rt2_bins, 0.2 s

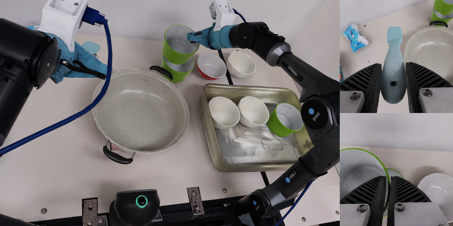R 493 -195 166, 66 12 -74, 12 -99 -6, 6. L 273 174 301, 64 -26 -72, -38 -92 0, 30. Camera -107 193 734, 48 -35 -80, -18 -94 30

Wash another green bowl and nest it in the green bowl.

0 128 123 124 130 133 120 255 128 128 128 128 128 128 255
